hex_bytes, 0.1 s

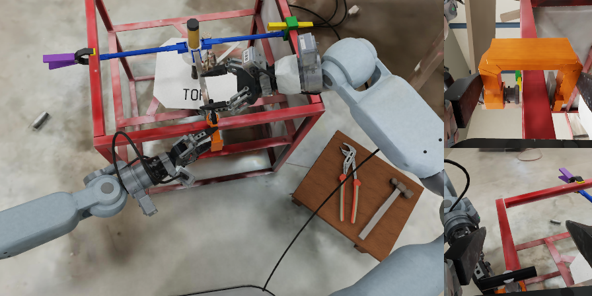R -14 580 333, -94 34 -3, -1 6 100, 81. L 16 706 281, 84 0 54, 0 100 0, 82. Camera 1297, 4 94 33, 100 -5 0

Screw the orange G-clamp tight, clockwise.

8027A77BC8677EC7B8328800800800800800800985
